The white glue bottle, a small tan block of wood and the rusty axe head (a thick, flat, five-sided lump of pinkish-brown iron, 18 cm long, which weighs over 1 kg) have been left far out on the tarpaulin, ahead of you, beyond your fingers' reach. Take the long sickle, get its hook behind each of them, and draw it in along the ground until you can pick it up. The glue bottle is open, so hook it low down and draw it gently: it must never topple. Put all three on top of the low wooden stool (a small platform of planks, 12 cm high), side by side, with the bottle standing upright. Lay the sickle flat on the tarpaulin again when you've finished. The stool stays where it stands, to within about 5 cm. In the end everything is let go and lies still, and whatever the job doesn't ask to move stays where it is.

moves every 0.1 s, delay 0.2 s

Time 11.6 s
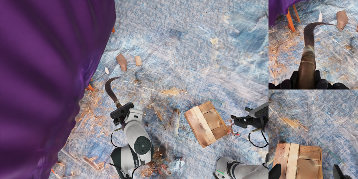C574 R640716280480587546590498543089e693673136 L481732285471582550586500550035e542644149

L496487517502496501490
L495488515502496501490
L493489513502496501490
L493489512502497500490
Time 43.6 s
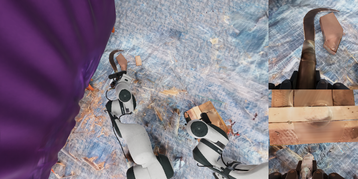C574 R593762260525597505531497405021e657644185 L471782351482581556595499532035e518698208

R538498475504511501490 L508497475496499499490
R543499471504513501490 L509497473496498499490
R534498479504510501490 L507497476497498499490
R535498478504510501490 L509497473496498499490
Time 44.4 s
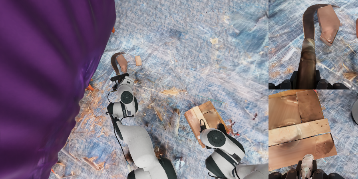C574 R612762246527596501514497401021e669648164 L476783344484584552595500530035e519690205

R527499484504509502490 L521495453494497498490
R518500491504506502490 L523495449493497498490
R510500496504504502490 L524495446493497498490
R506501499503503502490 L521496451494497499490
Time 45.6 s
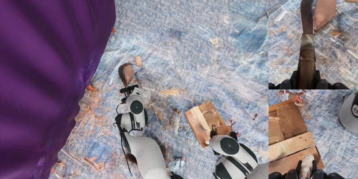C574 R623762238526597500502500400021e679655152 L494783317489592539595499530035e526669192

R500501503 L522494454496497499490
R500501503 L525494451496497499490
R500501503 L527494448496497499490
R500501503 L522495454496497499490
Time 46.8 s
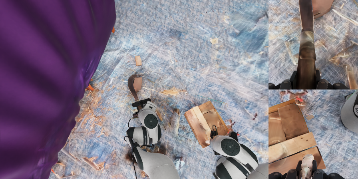C574 R623762239526597502503501400021e679656151 L514783290492595529596499529035e536655177

L520495462498497500490
L517495465498497499490
L513495471
L511495474
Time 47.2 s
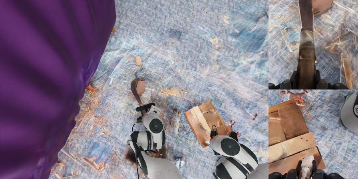C574 R623762239526597502503501400021e679656151 L520783283492596526596500529035e538652172

L510495476499497499490
L510495477499497499490
L510495478500497499490
L511495478500497499490
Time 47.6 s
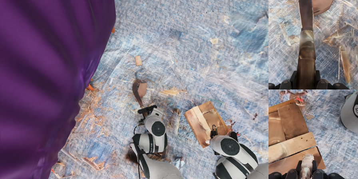C574 R623762239526597502503501400021e679655151 L522783278492596525596500528035e540650169

L511495479500497499490
L510495481500497499490
L508495484500496499490
L506495486500496499490
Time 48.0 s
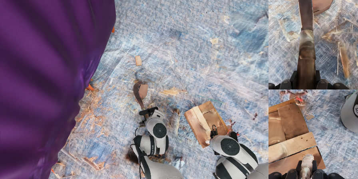C574 R623762239526597502503501400021e679655151 L524783276492597525596500528035e540649168

L505495487500496499490
L504495488500497499490
L504495488500497499490
L503496489500497499490
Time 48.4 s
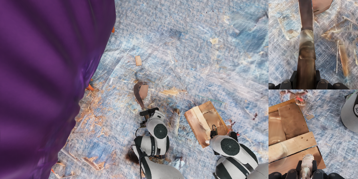C574 R623762239526597502503501400021e679655151 L525783275492597524596500528035e541649167

L502496492
L499497495
L497497499
L496498501
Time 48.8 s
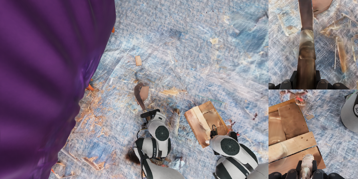C574 R623762239526597502503501400021e679655151 L526782272493597524595500530035e542648165

L496499503
L497500503
L498500503
L499500503
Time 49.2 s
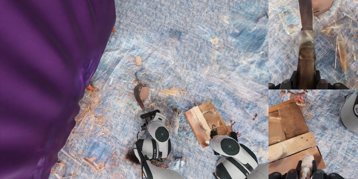C574 R623762239526597502503501400021e679655151 L526782271493597524595500531035e542648164

L500500503
L500500503
L500500503
L500500503
R500508500 L494497510501500501490
R499517500 L489495517502500501490
R498525500 L478495526503501501490
R498531500 L469497532503502501490
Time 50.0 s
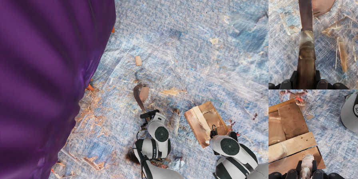C574 R623762239526597501503501400021e679655152 L525781272492597525595500531035e542648164

R499527499 L473501528502503501490
R499521499 L467509527501505501490
R500515499 L464515526501508500490
R500512500 L461519526500509500490
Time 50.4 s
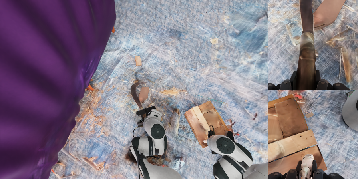C574 R622769239527596501503500400021e676652156 L518778279491596528595500531035e540649167

R500511500 L457522527500509500490
R501511500 L457524529501510500490
R501511500 L459525530501510500490
R501510500 L459525531501510499490
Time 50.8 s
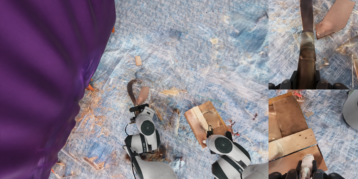C574 R622770239527596500503500400021e675651157 L507780283492596528597500525035e536652172

R501508500 L459525532502510499490
R501507500 L461525531502509499490
R501506500 L460525531502509499490
R501506500 L460525532502509499490
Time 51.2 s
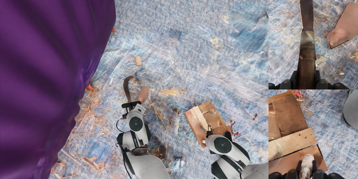C574 R622771239527596500503500400021e674651158 L495785289494595529598501517035e529657178

R502505499 L461525532503509499490
R501503499500501501537 L461525532503510498490
R500501499500501501537 L460525532503510498490
R500501499500501501536 L461524532503509498490
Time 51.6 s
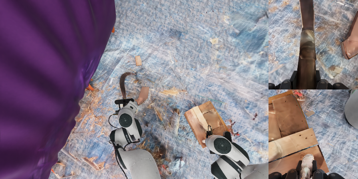C574 R622773239527596502503501400021e674651158 L483789296495595532599502510035e521663184

R500500499500500501526 L460524533504509498490
R500499499500500501517 L460525534505509498490
R500499500500500501508 L462524533505508498490
L466523530505507497490
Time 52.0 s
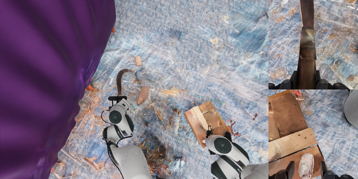C574 R622773239526596501502501400054e674651157 L472793303498594534600502502035e513672188

L469522528504506497490
L479517521504505497490
L487514515503503498490
R500489499 L494511510502502498490
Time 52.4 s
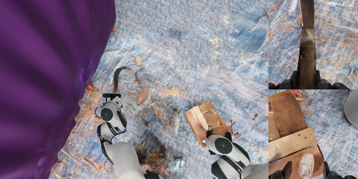C574 R622773239526597501501501400058e674652157 L462797310500593537600502496035e506680191

R500478499 L498509507501502498490
R500463499 L499508505501502498490
R500451498 L499508504
R500444498 L499508502
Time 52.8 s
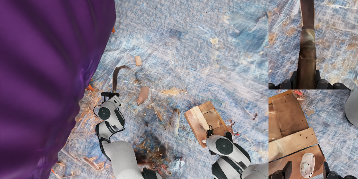C574 R622771239525597502502502400058e675653155 L460798312501593538600501495035e504683192

R501456498e507511484 L499507501
R495460504498497499500e499503495 L499505500
R489462510498495498500 L501502500
R485462513497494498500
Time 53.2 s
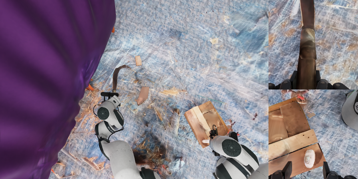C574 R621759239524597503503503400058e679657149 L459800313503592539600500493035e503685193

R478472520497492497500 L502499499
R472483526497490496500 L501499499
R468493531496489495500
R474498527497491495500
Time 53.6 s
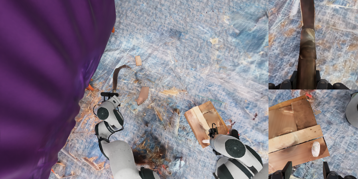C574 R615750243521598506510504401058e677656150 L460800313503592539600500493035e502686193

R470501531497491496500
R467502534498489496500
R463502537499488496500
R470502531499490496500
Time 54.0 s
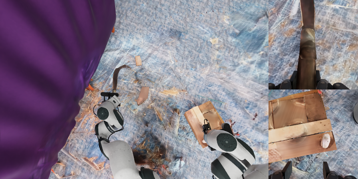C574 R607749249521598506520502402058e671650159 L460800313503592539600500493035e502686193

R468502532498490497500
R466502534499489497500
R462502538499488497500
R469503531499490497500
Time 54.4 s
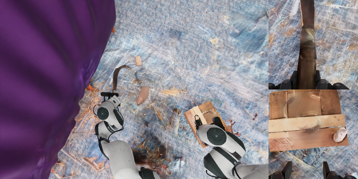C574 R598749256521597508530501405058e665646169 L460800313503592539600500493035e502686193

R467505532499490498500
R465506535499489498500
R461505538499487498500
R468505531499490498500
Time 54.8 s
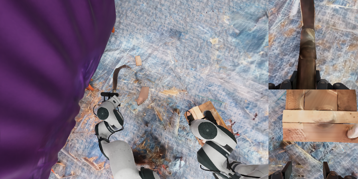C574 R589749263520597510540501409058e660644179 L460800313503592539600500493035e502686193

R467508532499490498500
R465511535499489498500
R461513538500488498500
R468512532499491498500
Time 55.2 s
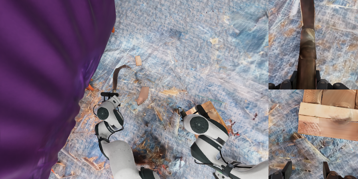C574 R580750271518598512550501414058e655644190 L460800313503592539600500493035e502686193

R467516532499491498506
R465518534499490498505
R461520537500488498500
R468518530499491498500
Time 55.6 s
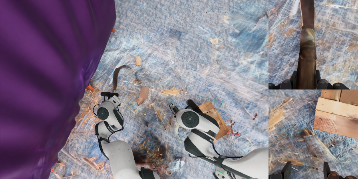C574 R571752278517598514559501419061e650645200 L460800313503592539600500493035e502686193

R467522530499491499505
R465524532499490499505
R462527534500489499500
R469524528500491498500
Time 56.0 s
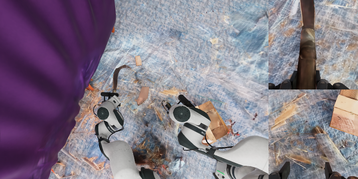C574 R563756285516598515567501426066e645647211 L460800313503592539600500493035e503686193

R467527528500491498505
R465529529500490498505
R461531532500489499500
R468528527500492499500
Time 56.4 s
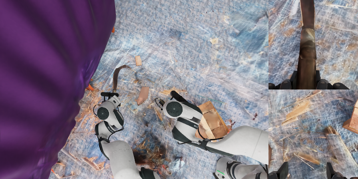C574 R555760292514598516574501432071e641652220 L460800313503592539600500493035e503685193

R468530529500491498505
R467532531500490498505
R463534534501489498500
R470531529501492498500
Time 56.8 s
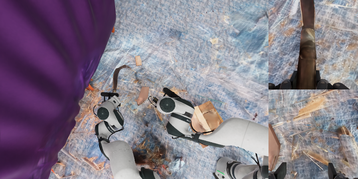C574 R546765298511598517580501440076e636657229 L460800313503592539600500493035e503685193

R469533530501492498505
R468534532501491498505
R464536535501489497500
R471532529501492497500
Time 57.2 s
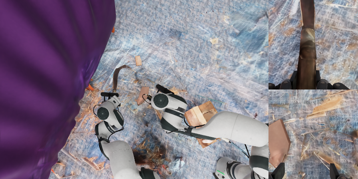C574 R538770304509598517585502448081e631665236 L460800313503592539600500493035e503685193

R472534528502492497500
R474534527502492496500
R475532527502492496500
R478531525502493496500
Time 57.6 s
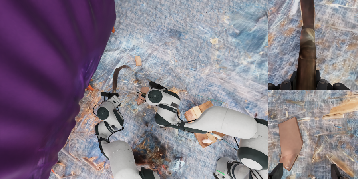C574 R529776311505598517590503456083e625673242 L460800313503592539600500493035e503685193

R482530522502495495500
R490526516502497494500
R492524514502497494507
R494522512502498494507
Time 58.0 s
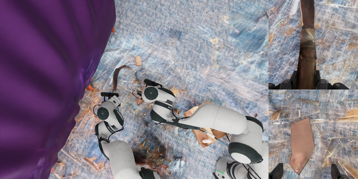C574 R522780316502598518593505463083e621680245 L460800313503592538600500493035e503685193

R496521512502498494505
R497522512502498493500
R498523512502498493500
R497523511502498493500
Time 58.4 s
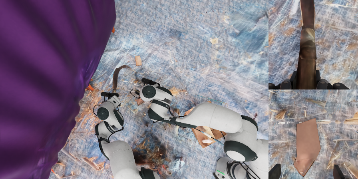C574 R519781318501598518594505466090e619684247 L460800313503592538600500493035e503685193

R498523510502498494500
R500522508502499494500
R503520507503500494500
R504519506503500493500
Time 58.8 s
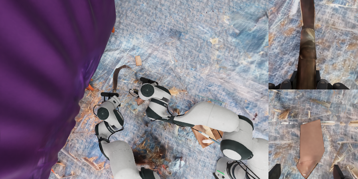C574 R517782320501598517595505468090e617688247 L460800313503592539600500493035e503685193

R505518505503500493500
R505518504502500493500
R506518504502501493500
R503516503502501495500
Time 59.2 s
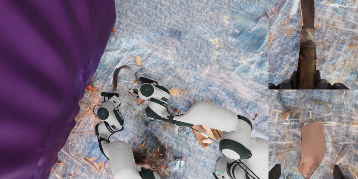C574 R516783321501598518595505469090e616689248 L460800313503592539600500493035e503685193

R501511503502501497500
R500505502
hold
R501497500
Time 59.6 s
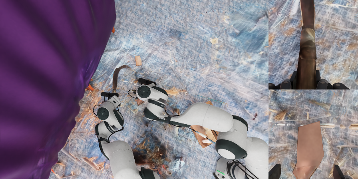C574 R517788321506598520595500469090e614692247 L460800313503592539600500493035e503685193

R502497500
R502499499
R502499498
R502499498
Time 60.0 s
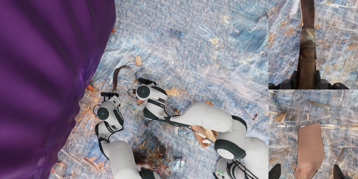C574 R517788322506598520595501468090e613693247 L460800313503592539600500493035e503685193

R502499498
R502499498
R502499498
R502499498
R502510500
R503520501
R503534505
R501545508
R497540509
R495541510
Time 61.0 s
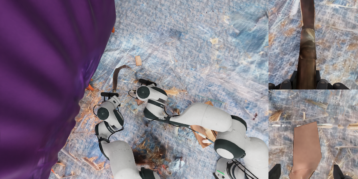C574 R519792322508598519595498468090e613694248 L460800313503592539600500493035e503685193

R493539511501500503500
R492534511501500503500
R490530511501500503500
R489525512501500504500
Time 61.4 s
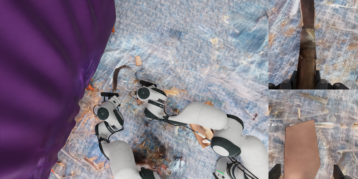C574 R521803323509598519595497467090e612699250 L460800313503592539600500493035e503685193

R488522512502499504500
R488518510502499503500
R490517508501499503500
R490517507
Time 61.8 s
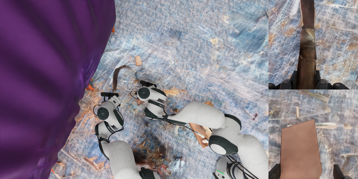C574 R521808324509598518594498467090e612702251 L460800313503592539600500493035e503685193

R490517507
R490517507501499502460
R490517507501499502460
R491518507501499502460
R496521506500499501460
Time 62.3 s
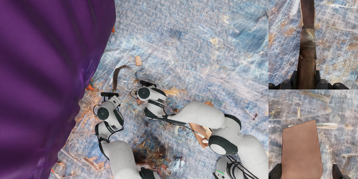C574 R520807324508598519594499467082e612702250 L460800313503592539600500493035e503685193

R500522505500499501460e496514502
R499524504500499501460
R500500500500500500460
R500500500500500500463
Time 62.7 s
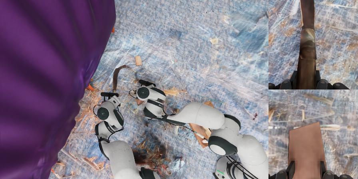C574 R519805325507598520594500467043e611702250 L460800313503592539600500493035e503685193

R500499499500500500472
R500500499500500500482
R500500499500500500492
hold
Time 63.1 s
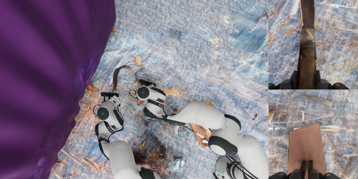C574 R519804325508598520594500467005e611702250 L460800313503592539600500493035e503685193

hold
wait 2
R499498497500500501531
R497496496499499501531
R497496494499499501540
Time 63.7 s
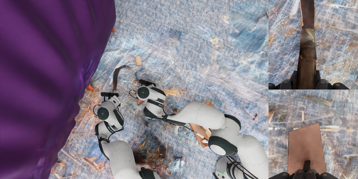C574 R519804325508598520594500467002e611702250 L460800313503592539600500493035e503685193

R496495493499499501540
R496495493499499501540
R496495494499499501540
R497495495499499501540
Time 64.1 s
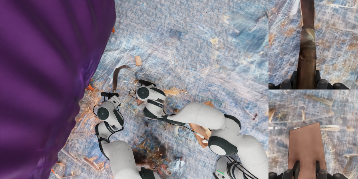C574 R519804325508598520594500467036e611702250 L460800313503592539600500493035e503685193

R498495496499499501540
R498495496499499501531
R498495496499499501522
R499495497499499501513
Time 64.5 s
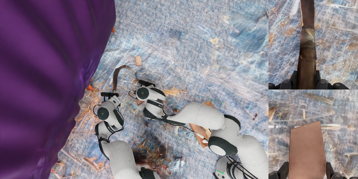C574 R519804324507598520595500467072e611702250 L460800313503592539600500493035e503685193

R500497498
R501498499
hold
hold
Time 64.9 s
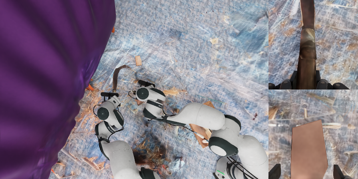C574 R518803324507598520595500468090e611701249 L460800313503592539600500493035e503685193

hold
hold
hold
hold
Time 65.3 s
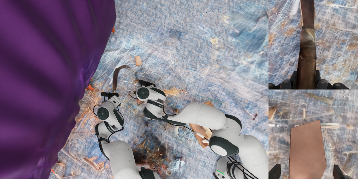C574 R519803324507598520595500468090e612701250 L460800313503592539600500493035e503686193

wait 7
R499503501
R499505502
R499509503
R499513504
R499516505
R499518506
